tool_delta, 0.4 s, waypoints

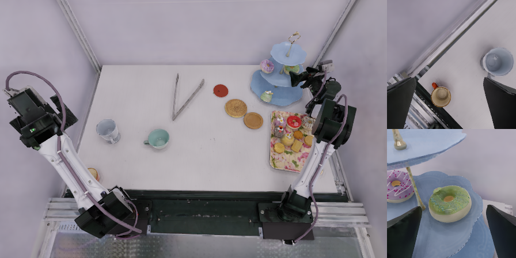R 469 795 766, -28 -15 95, 96 2 29, 81. L -474 639 388, -56 63 55, 70 1 71, 86. Camera 941, -2 86 50, 100 2 0

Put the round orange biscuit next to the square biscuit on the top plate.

R533489382458487513479 L500500500500500500501
